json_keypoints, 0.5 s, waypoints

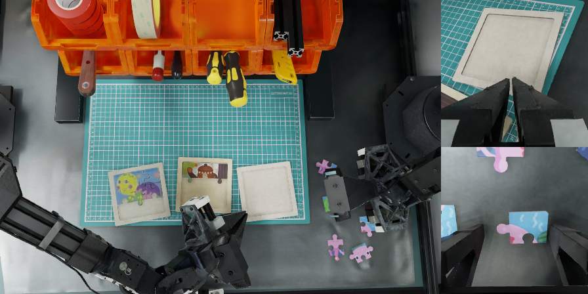R -132 -325 12, 0 -1 -100, 99 14 0, 51. L -178 -69 53, 49 -69 -53, -87 -41 -28, 0. Camera -186 -10 790, 19 -3 -98, -2 -100 3
{"right": {"points": [-131.9, -323.8, 132.2, -166.7, -329.9, 12.2, -96.4, -319.9, 12.3]}, "left": {"points": [-237.0, 13.6, 117.3, -186.5, -72.9, 50.6, -169.1, -64.7, 56.1]}}

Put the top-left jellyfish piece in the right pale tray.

{"right": {"points": [-129.7, -322.8, 132.4, -156.4, -327.7, 12.4, -102.5, -320.3, 12.4]}, "left": {"points": [-237.1, 13.7, 117.2, -186.5, -72.9, 50.6, -169.1, -64.7, 56.1]}}
